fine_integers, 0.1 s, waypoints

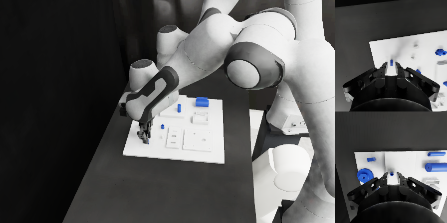R 503 -270 52, 0 0 -100, -100 -3 0, 28. L 548 -27 44, 0 0 -100, -10 -99 0, 25. Camera 345 798 880, 11 -76 -64, -99 -15 0
50262,-27011,5225,-22571,21810,-4,2815,54839,-2678,4434,31344,-1579,-64,2530

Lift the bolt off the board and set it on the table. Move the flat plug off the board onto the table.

50531,-27076,4302,-22569,21859,25,2803,54967,-2771,3991,31321,-1534,32,2560
